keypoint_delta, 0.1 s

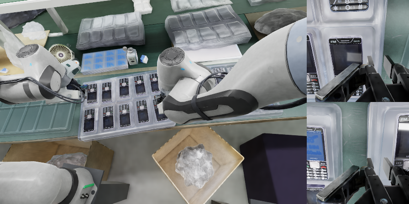R 20 651 337, -1 100 9, -99 0 -14, 24. L -425 650 395, -2 100 8, -99 0 -14, 25. Camera 705, -8 88 47, 100 9 0

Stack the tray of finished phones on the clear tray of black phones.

R500500500504500501495500500 L500500502506501501497500499
